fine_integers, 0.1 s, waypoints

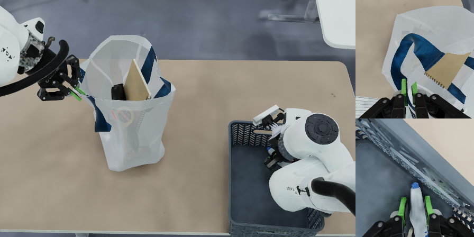R 472 -307 24, 36 6 -93, 61 -77 19, 27. L 535 230 228, 9 -43 -90, 66 -65 38, 7. Camera -97 -26 1045, 56 0 -83, 0 -100 0
47163,-30663,2355,28306,10448,5592,2700,53534,23041,22778,25059,9755,-976,720

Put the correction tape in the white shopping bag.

47230,-30736,2314,28246,10493,5540,49,53533,23041,22795,25054,9751,-946,0
